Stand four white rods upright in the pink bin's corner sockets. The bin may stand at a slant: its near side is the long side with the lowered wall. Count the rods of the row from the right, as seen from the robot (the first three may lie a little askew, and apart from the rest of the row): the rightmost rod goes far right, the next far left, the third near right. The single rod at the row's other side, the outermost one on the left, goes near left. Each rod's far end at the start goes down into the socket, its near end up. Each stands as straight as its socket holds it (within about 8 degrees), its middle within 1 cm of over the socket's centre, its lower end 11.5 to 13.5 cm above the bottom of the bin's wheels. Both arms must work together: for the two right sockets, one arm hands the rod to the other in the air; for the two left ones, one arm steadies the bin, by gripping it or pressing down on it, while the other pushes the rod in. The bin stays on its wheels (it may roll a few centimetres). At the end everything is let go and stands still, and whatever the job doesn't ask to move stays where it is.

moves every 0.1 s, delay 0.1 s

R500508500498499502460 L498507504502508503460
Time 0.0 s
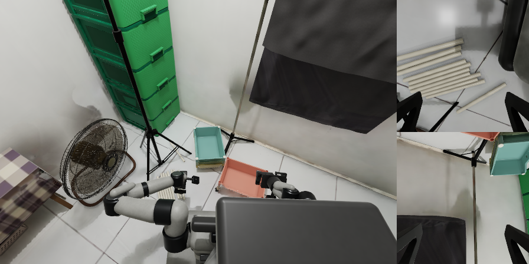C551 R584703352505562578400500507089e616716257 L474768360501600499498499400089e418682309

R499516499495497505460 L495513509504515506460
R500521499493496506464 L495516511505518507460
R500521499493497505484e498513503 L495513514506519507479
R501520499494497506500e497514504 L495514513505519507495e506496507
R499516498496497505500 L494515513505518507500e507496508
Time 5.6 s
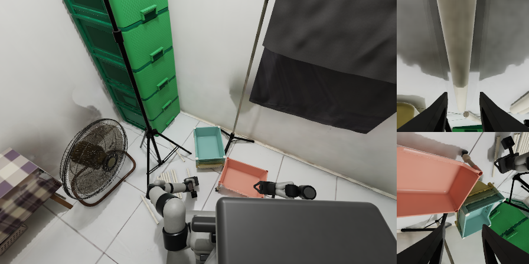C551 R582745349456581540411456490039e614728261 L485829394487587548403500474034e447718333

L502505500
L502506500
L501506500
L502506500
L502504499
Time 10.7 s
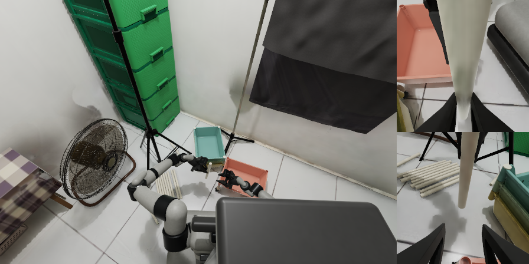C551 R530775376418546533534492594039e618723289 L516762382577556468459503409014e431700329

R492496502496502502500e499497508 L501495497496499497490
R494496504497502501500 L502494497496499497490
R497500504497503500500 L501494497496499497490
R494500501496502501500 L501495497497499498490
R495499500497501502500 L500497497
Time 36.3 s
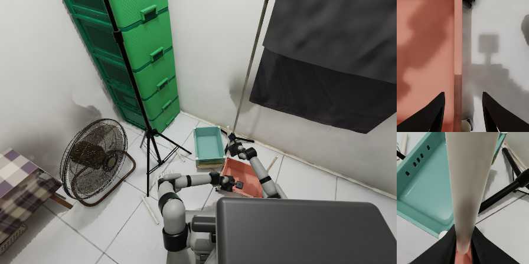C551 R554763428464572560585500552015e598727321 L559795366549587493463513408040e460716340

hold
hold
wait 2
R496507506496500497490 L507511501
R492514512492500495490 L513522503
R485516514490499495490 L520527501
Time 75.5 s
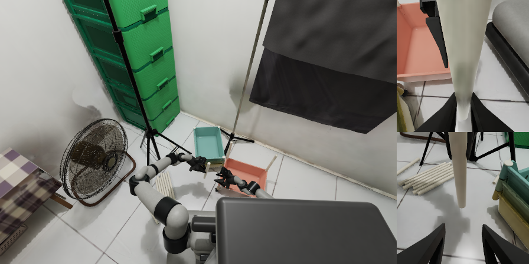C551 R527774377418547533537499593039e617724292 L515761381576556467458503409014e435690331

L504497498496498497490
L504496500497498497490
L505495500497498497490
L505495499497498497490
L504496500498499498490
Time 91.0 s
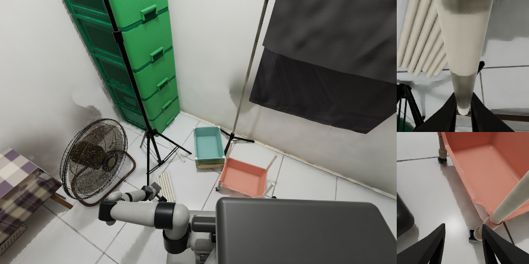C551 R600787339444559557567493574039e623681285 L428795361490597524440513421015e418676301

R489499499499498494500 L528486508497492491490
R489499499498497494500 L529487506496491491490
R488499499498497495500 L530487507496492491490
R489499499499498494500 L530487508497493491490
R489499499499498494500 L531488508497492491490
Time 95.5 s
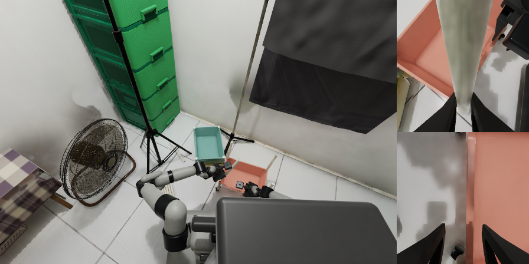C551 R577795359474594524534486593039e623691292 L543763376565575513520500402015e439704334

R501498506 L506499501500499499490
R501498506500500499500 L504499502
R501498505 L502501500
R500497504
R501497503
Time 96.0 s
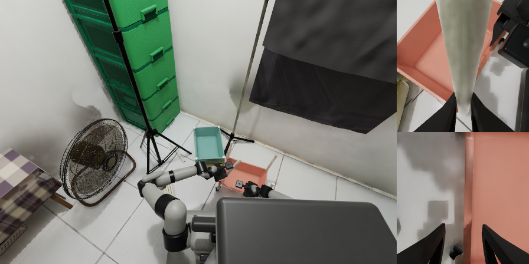C551 R576795361475594523534487593039e623692292 L545763376566574514520500402015e440705334

R501498503
R501498502
hold
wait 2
R497511505 L507506504498499504490
R494523509 L514513506497499509490
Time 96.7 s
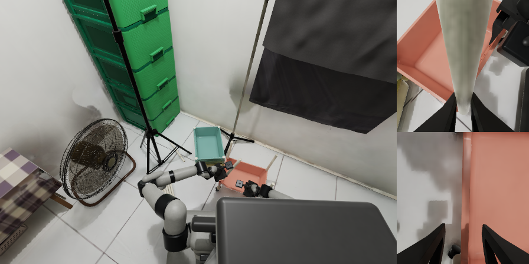C551 R577795362475594523534486593039e622693293 L545764376564575514521499402015e441706335

R490531510 L520514506498501510490
R487532504 L520512504498502509490
R491521502 L512509502499501506490
R492516503500499501500 L506509501499501504490
R494516504 L503510501500501503490
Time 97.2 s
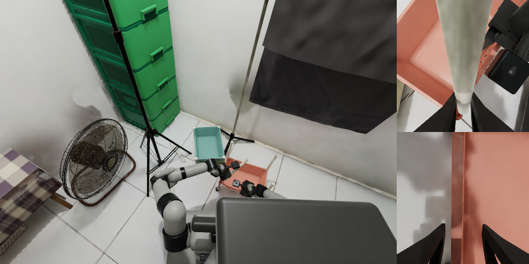C551 R575806367476594524533485593039e620705297 L551770379553584511522498403015e454708341

R494518502 L502511501500501504490
R492515500 L503508499500501503490
R494509500 L502505499
R496504499499499501461 L500505499
R497502499499499500461 L497507499
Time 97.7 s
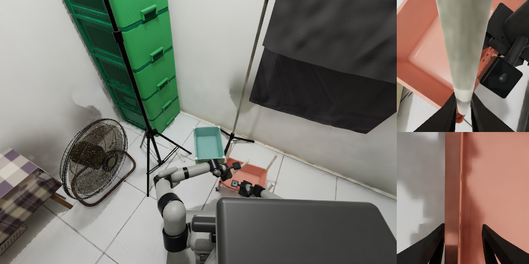C551 R573812369476594523533485593026e619710298 L552774380550586511522500403015e456709342

R498502499500500500475 L497508498
R498501499501500501495 L498507498
R498501498 L497507499
L497507499
L496507499
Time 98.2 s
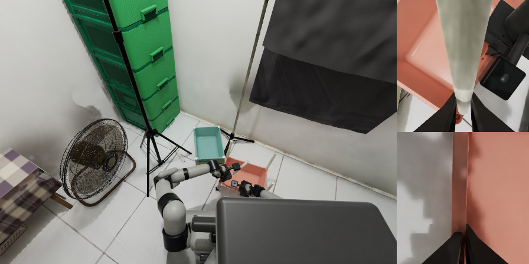C551 R573812369475594523532485593003e619711298 L552776379550586511522500402015e456710341

L497506499
L497504499
L498503498
L499502498
L499502498
L499502498
L499501499
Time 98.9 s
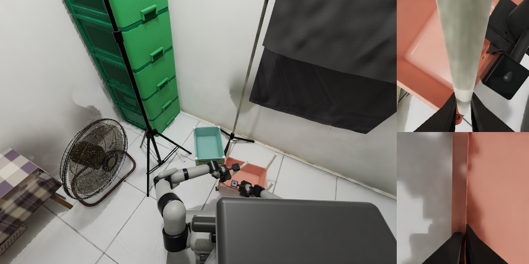C551 R573812369475594524532485593003e619711298 L551777379549586511522500402015e456710341

hold
hold
hold
L495502505
L490505511
L487506508
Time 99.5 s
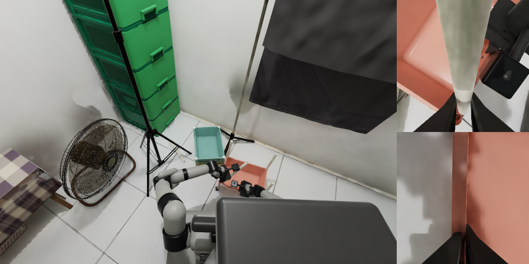C551 R573812369475594524533485593003e619711298 L551778380550586510521499402015e455710341

L489503503
L490502497
L490501495
L488504497
L489506498
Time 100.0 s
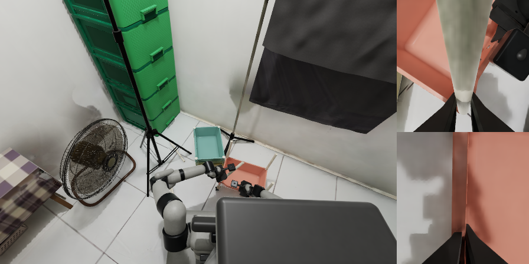C551 R573812369475594524533485593003e619711298 L544781380549586511522499402015e451709339

L493506499
L496506498
L498507498
L499508499
L501508498
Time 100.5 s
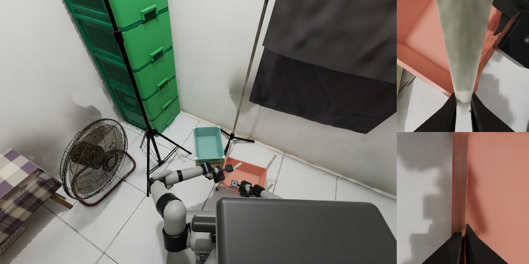C551 R573812369475594524533485593003e619711298 L542783380550586511522500402015e450710339

L501509498
L501509498
L502508498499500499490
L499507497501500492490
L496505497502500487490
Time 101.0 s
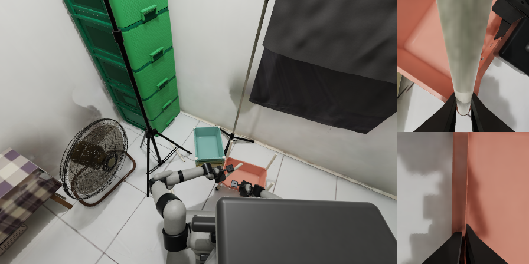C551 R573812369475594524533485593003e619710298 L545784381555583512521501402015e448712337

L490506496503499484490
R498500500 L490506495503499483490
R498500500 L489508495502499484490
R498500500 L491509496502500486490
R498500500 L493508497501500489490
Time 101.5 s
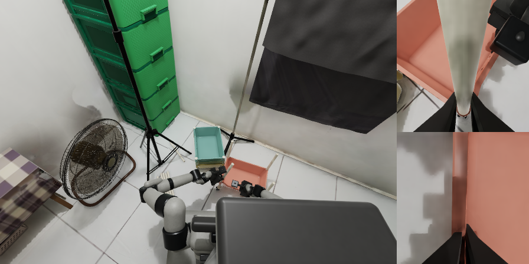C551 R574812369476594524533485593003e619710298 L541784380577562517521501402015e439716329

R498500500 L494508497501499492490
L495507498501500493490
L495506499501500493490
L495506498501500493490
L496505499500499495490
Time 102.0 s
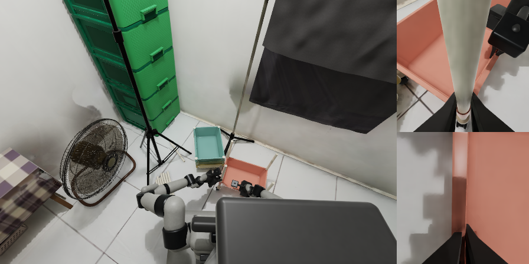C551 R573812369476594524533485593003e619710298 L539786380585550518521500402015e436720325

L498504499
hold
hold
hold
L500505500
L500510500
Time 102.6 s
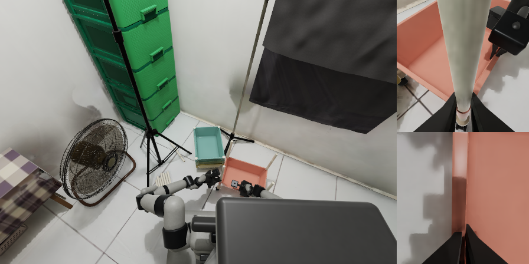C551 R573812369475594524533485593003e619711298 L539787380585548519522499402015e436722324

R500500500500500499538 L500509500500500500521
R501500500500500499538 L501504500500500500521
R501500501500500500529 L500503500500500500518
R502499503500500500509
R502499502
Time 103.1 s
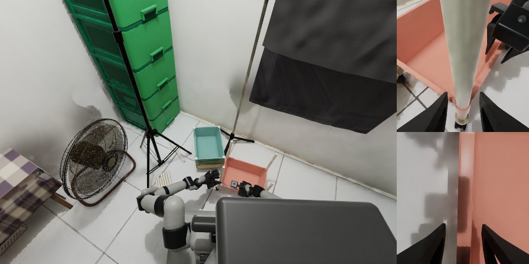C551 R572813368475594522532487594039e619711298 L538790379586548518522499402034e436723323

R502499503
R502499502 L501499501
R505487499 L488492498
R508476496 L474486494
R507480497 L476490496
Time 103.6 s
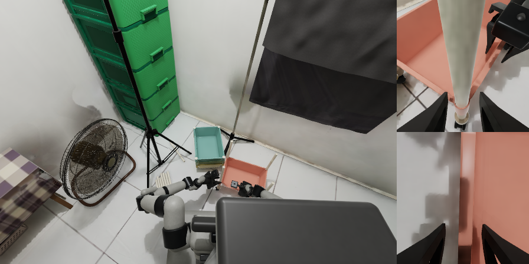C551 R573809367474594522532487594039e619708297 L535787378586547518521499402034e434722322

R508483498 L477493497
R504483494 L482489494
R505482492 L478489494
R505488497 L484494498
R504490497 L489495497
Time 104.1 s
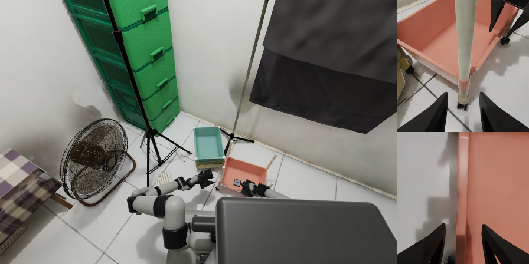C551 R576801366475594523532486594039e621700295 L526784377585549519522500402034e427715319

R501491496 L491494496
R502490497 L490493497
R502491498 L489495498
R501493497 L492495497
R500494497 L494496498
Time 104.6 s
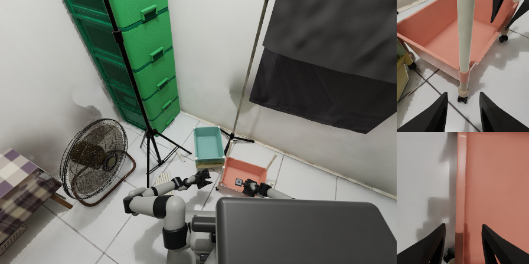C551 R577797365475594523532486594039e622696294 L521782376585549519522500402034e425711317

R500495497 L495496498
R500495497 L495496498
R500494498 L495496498
R500495498 L495496499
R499497498 L497498499
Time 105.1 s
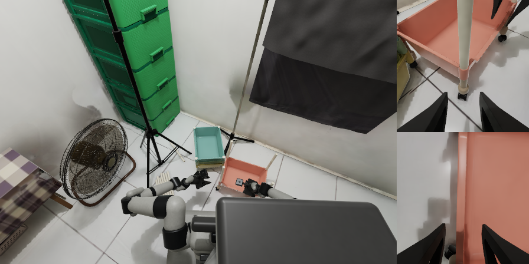C551 R578795364475594523532486594039e622694293 L519781376585549519522499402034e423710316

R499499498 L499498499
R498499498 L500498499
R499499498 L500498499
hold
hold
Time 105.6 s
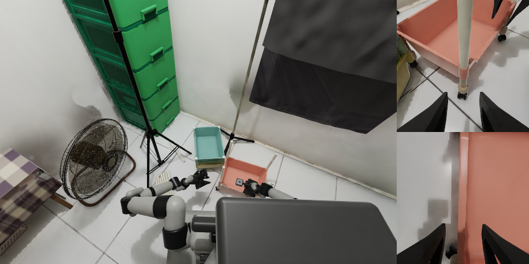C551 R578795364475594522533486594039e623693293 L519781375585548519522499402034e423709316

hold
hold
hold
hold
hold
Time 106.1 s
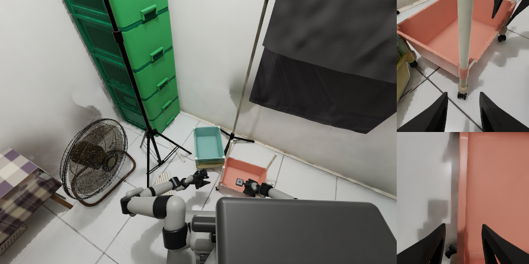C551 R578795364475594523533486594039e623693293 L519780375585548519522499402034e423709316

hold
hold
hold
hold
hold
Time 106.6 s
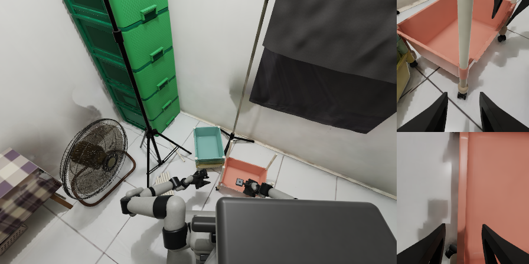C551 R578795364475594523533486594039e623693293 L519780375585548519522499402034e423709316

hold
hold
hold
hold
hold
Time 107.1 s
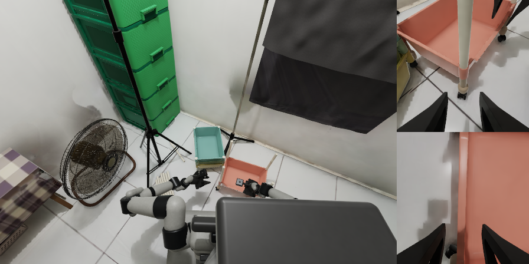C551 R578795364475594523533486594039e623693293 L519780375585548519522499402034e423709316

done
